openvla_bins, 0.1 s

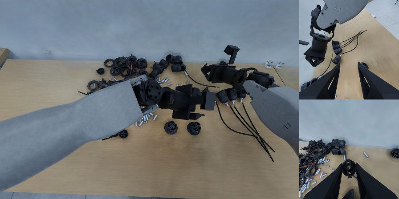R 250 -132 592, -41 -41 81, 91 -10 41, 35. L 170 25 446, 85 20 48, -15 98 -14, 48. Base. Head 0 62. Camera 573, -1 -42 -91

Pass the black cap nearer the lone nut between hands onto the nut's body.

130 129 120 129 115 132 68 128 124 120 133 141 124 133 128 128 128 128 128
